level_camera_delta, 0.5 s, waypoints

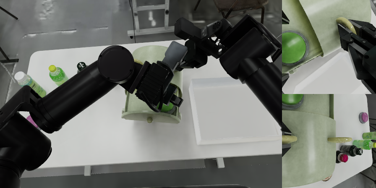R 74 648 417, -64 77 7, 11 -1 99, 14. L 38 644 299, 18 95 27, 84 0 -55, 80. Camera 909, -5 90 43, 100 6 0

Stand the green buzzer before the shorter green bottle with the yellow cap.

R500500500500500500487 L501552505499501501501
